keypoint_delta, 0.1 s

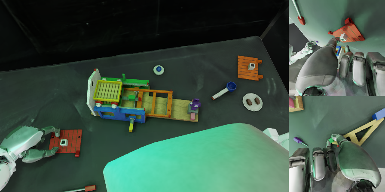R 305 789 142, -36 71 61, 81 -9 58, 13, tips -43 -83 195, -42 -104 195, -25 -78 97, -5 -81 91, 14 -86 82. L -307 753 169, 43 90 12, -5 -11 99, 34, tips -48 73 196, -47 115 196, -27 76 99, -5 78 94, 13 84 84. Camera 799, 0 91 42, 100 0 0

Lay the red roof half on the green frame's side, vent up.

R500500500511499508489501492t500500500m500500500 L500500500500499505500500496t500500500i500499500l500500500
